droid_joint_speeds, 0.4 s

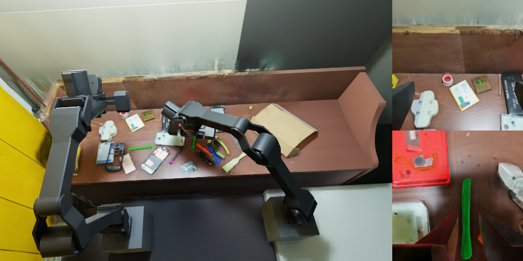R joints 51 134 113 -61 18 63, 346 32 43, 32 -10 -94, -23 -97 2, 18. L joints 0 69 74 -43 -1 1, 352 314 295, 78 1 -62, 0 -100 -2, 86. Camera -138 41 854, 52 -2 -85, -7 -100 -2

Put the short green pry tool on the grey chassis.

[0.00, 0.01, -0.06, 0.07, 0.00, 0.00, 0.78, 0.00, 0.00, 0.00, 0.00, 0.00, 0.00, 0.00]
